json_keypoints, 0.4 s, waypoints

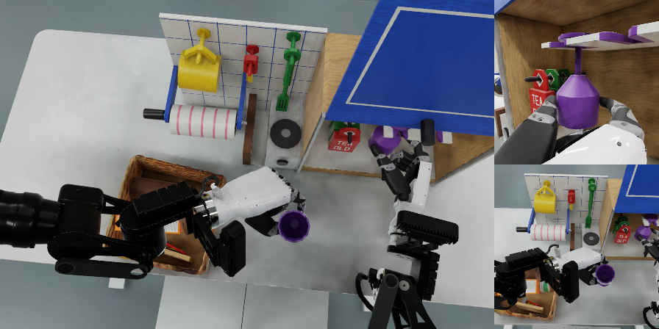R 466 -219 141, 72 66 23, 68 -73 -4, 47, tips -3 133 204, -1 183 211, -20 118 166, -41 124 160, -62 131 156. L 298 -77 120, -26 -74 -62, 80 -53 29, 6, tips 14 126 199, 15 154 214, 27 115 170, 49 119 164, 70 124 158. Camera 176 0 757, 32 3 -95, 13 -99 1
{"right": {"points": [379.8, -297.3, 113.0, 443.3, -194.1, 141.8, 488.8, -243.0, 139.2], "thumb": [-3.5, 133.5, 203.6], "index": [-1.2, 182.5, 210.6], "middle": [-19.5, 118.1, 166.3], "ring": [-41.2, 123.5, 160.4], "little": [-62.5, 131.1, 156.0]}, "left": {"points": [329.8, 11.4, 194.9, 308.6, -83.7, 123.6, 288.1, -70.0, 116.1], "thumb": [13.5, 126.4, 198.6], "index": [14.6, 154.3, 213.9], "middle": [26.9, 115.4, 169.9], "ring": [48.7, 119.5, 163.8], "little": [70.2, 124.4, 157.7]}}

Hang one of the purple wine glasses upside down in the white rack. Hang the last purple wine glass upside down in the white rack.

{"right": {"points": [373.2, -302.7, 119.7, 433.3, -195.8, 148.9, 485.9, -252.3, 145.3], "thumb": [-3.4, 131.9, 204.3], "index": [-0.6, 185.6, 209.9], "middle": [-19.5, 118.0, 166.2], "ring": [-41.2, 123.5, 160.3]}, "left": {"points": [372.5, 26.1, 220.2, 354.8, -71.6, 151.9, 342.5, -59.9, 141.4], "thumb": [13.5, 126.3, 198.6], "middle": [26.9, 115.3, 169.8]}}
